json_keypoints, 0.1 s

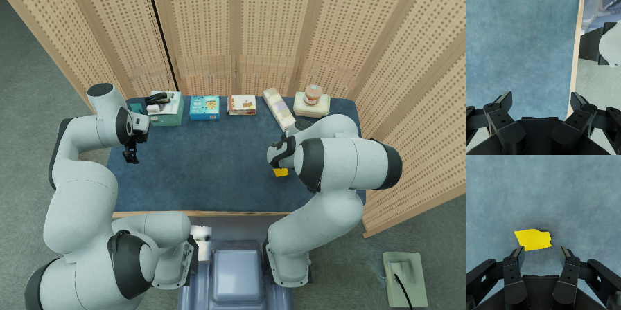R 365 -280 72, 0 0 -100, -3 -100 0, 52. L 309 351 314, -2 1 -100, -100 -2 2, 85. Camera -187 -15 1138, 50 0 -87, -1 -100 0
{"right": {"points": [365.1, -280.3, 191.8, 366.1, -244.4, 71.8, 363.9, -316.4, 71.9]}, "left": {"points": [311.3, 349.2, 433.9, 256.8, 349.7, 314.8, 361.6, 351.7, 313.0]}}

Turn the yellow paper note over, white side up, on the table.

{"right": {"points": [366.1, -280.7, 182.0, 365.6, -244.7, 62.0, 367.2, -316.7, 62.0]}, "left": {"points": [311.4, 349.2, 433.9, 256.9, 349.5, 314.9, 361.7, 351.6, 313.1]}}
